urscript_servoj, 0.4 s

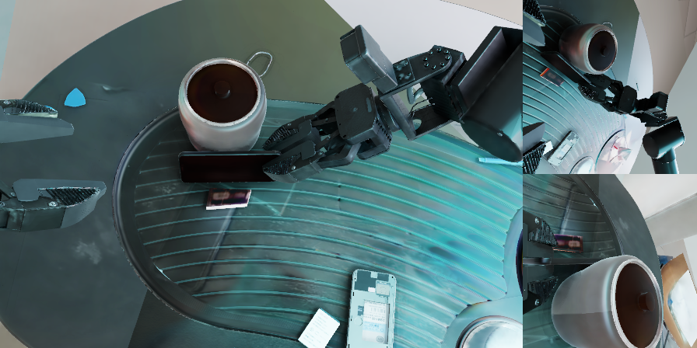R joints -87 -48 109 -87 -68 7 51, 442 -54 45, -16 82 -55, 97 2 -25, 8. L joints -16 74 2 -132 94 58 -17, 372 139 216, 29 -79 -55, -82 -50 28, 82. Camera 151 0 708, 38 -5 -92, -2 -100 5
servoj([-1.5190, -0.8303, 1.9084, -1.5131, -1.1818, 0.1174, 0.8931]) # right
rq_move(230) # right
servoj([-0.2836, 1.2969, 0.0416, -2.3020, 1.6431, 1.0119, -0.3035]) # left
rq_move(0) # left

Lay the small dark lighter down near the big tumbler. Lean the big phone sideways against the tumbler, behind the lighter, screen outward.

servoj([-1.5039, -0.8210, 1.9133, -1.4961, -1.1763, 0.0987, 0.8946]) # right
rq_move(255) # right
rq_move(1) # left
